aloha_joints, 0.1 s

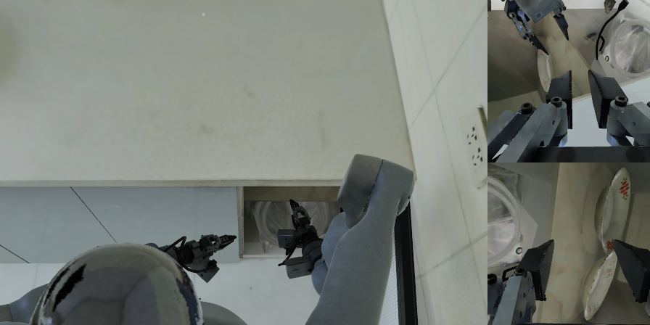R joints -164 -69 34 92 52 -10 68, 468 -236 89, 81 23 -54, 52 15 84, 55. L joints 47 -46 38 -107 61 0 12, 352 -63 163, 44 -74 -50, -25 43 -87, 18. Camera -17 -101 1327, 46 1 -89, 2 -100 0
[0.819, -0.806, 0.667, -1.868, 1.058, -0.002, 0.207, 0.18, -2.861, -1.196, 0.601, 1.607, 0.911, -0.167, 1.188, 0.56]

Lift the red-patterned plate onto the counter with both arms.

[0.819, -0.806, 0.667, -1.868, 1.058, -0.002, 0.207, 0.18, -2.858, -1.218, 0.634, 1.555, 0.949, -0.159, 1.128, 0.29]
